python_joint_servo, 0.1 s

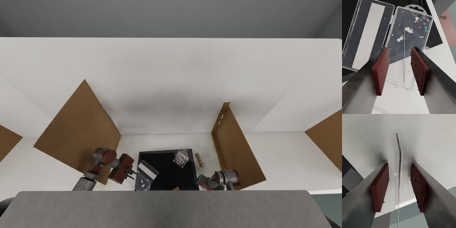R joints 84 -93 -93 -86 -4 80 31, 207 -260 12, 0 0 -100, -46 -89 1, 25. L joints -78 -94 110 -108 -18 97 88, 271 241 98, -14 -40 -91, -95 32 0, 25. Torso joints 252. Base. Camera 63 -3 970, 66 -1 -75, -1 -100 1
right.servo_j([1.461, -1.626, -1.629, -1.506, -0.066, 1.403, 0.543])
right.gripper.move(0.025)
left.servo_j([-1.353, -1.635, 1.914, -1.887, -0.308, 1.697, 1.532])
left.gripper.move(0.025)
torso.move(0.252)
base.move(0.000, 0.000, 0.000)

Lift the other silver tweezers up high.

right.servo_j([1.461, -1.626, -1.629, -1.506, -0.065, 1.401, 0.545])
left.gripper.move(0.026)
base.move(0.000, 0.000, -0.002)
